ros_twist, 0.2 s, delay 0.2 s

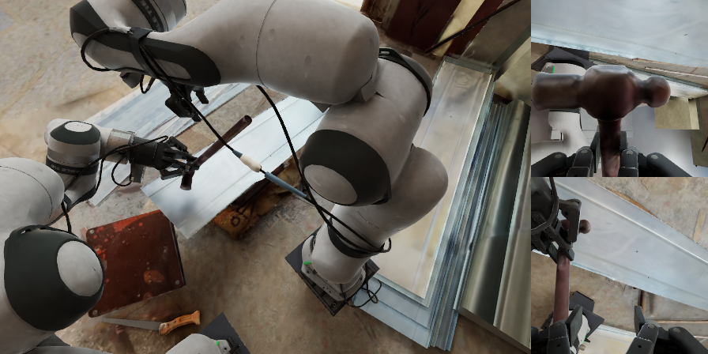R 470 -160 578, -25 -17 -95, 60 -80 -1, 59. L 426 -76 442, -60 -69 -41, 76 -66 0, 23. Camera 3 3 1115, 34 -28 -90, -64 -77 0

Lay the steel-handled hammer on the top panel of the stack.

right_twist: {linear: {x: -0.016, y: 0.049, z: -0.070}, angular: {x: -0.19, y: 0.22, z: 0.23}}
right_gripper: {position: 0.059}
left_twist: {linear: {x: 0.010, y: -0.132, z: -0.033}, angular: {x: -0.24, y: 0.23, z: -0.07}}
left_gripper: {position: 0.000}
